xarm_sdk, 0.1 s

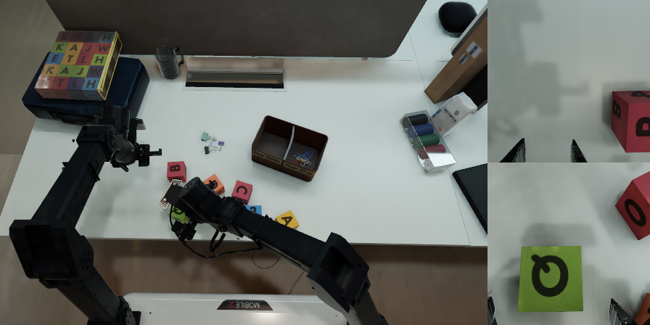R 289 168 76, 25 57 -79, 91 -40 -1, 75. L 423 316 106, 26 1 -97, 6 -100 0, 28. Camera 55 -1 895, 42 2 -91, 3 -100 0
right.set_servo_cartesian([288.6, 168.4, 75.9, -179.6, -38.2, 66.0])
right.set_gripper_position(724)
left.set_servo_cartesian([423.2, 316.3, 105.6, 179.9, -15.1, 3.5])
left.set_gripper_position(268)

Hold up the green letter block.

right.set_servo_cartesian([288.5, 168.8, 76.0, -179.6, -38.3, 66.1])
right.set_gripper_position(732)
left.set_gripper_position(275)
